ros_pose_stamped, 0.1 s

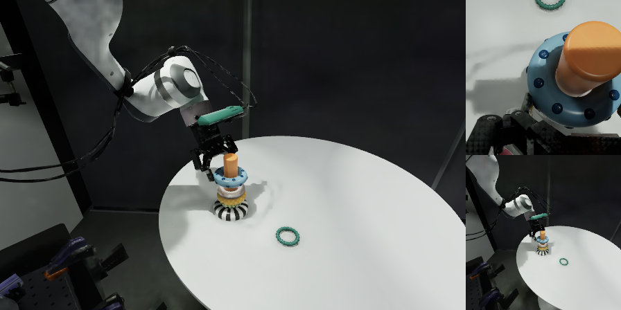R 574 -40 116, 1 -50 -87, -100 -4 1, 86. Camera 193 -485 512, 60 64 -49, 72 -69 -2
pose: {position: {x: 0.5738, y: -0.0399, z: 0.1164}, orientation: {x: 0.696, y: -0.670, z: 0.184, w: 0.184}}
gripper: {position: 0.0864}

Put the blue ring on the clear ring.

pose: {position: {x: 0.5744, y: -0.0395, z: 0.1095}, orientation: {x: 0.696, y: -0.670, z: 0.185, w: 0.183}}
gripper: {position: 0.0766}
